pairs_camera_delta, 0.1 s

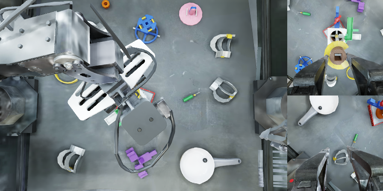R 296 103 471, -41 23 88, -78 -59 -21, 30. L -36 -6 405, 18 24 95, -75 66 -2, 31. Camera 721, 0 -6 -100

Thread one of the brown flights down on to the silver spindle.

R: position x=+0 y=+0 z=+0 grip=+1 | L: position x=-2 y=+3 z=+5 rotation rx=+0.3 ry=+1.0 rz=+0.0 grip=-31
